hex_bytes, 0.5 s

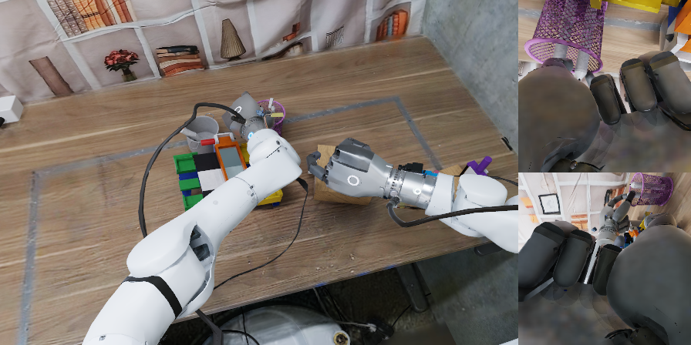R 141 665 479, -17 49 86, 92 39 -4, 34, tips -36 -147 228, -31 -188 228, -10 -145 131, 11 -149 125, 27 -153 115. L 4 766 704, 30 76 57, -83 -9 55, 24, tips -27 148 234, -27 179 233, -4 146 139, 19 148 135, 33 153 123. Camera 875, 0 83 55, 100 0 0

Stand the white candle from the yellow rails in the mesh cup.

8008008008008008009E580080080080080080080080080080080080080080080070581E6D78057FA805B99800800800800800800800800800800800800800800800
